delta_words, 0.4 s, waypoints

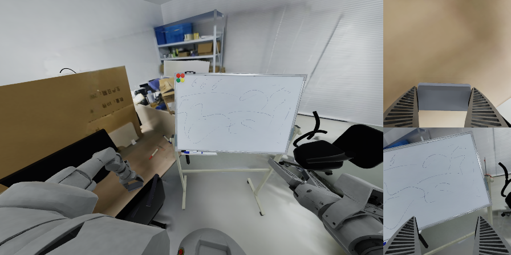R 336 396 257, 15 34 93, 92 30 -25, 119. L -502 814 442, -5 99 12, 92 0 38, 107. Base. Head 12 36. Camera 674, -5 58 82, 100 8 0

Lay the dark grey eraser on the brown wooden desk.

R right 0 L down 9 near 1 tipaway 0 close 11 B500500500
